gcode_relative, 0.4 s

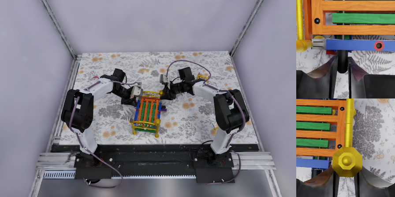R 338 -51 97, 6 87 -49, 100 -8 -2, 19. L 311 106 66, -8 -70 -71, -99 13 -2, 15. Camera -180 10 949, 51 2 -86, 0 -100 -2

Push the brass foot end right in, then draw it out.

T1 G91 G1 X-1.1 Y2.3 Z0.6
T2 G91 G1 X2.9 Y-0.3 Z-0.1 A-0.3 B-0.8 C0.2 S0.0
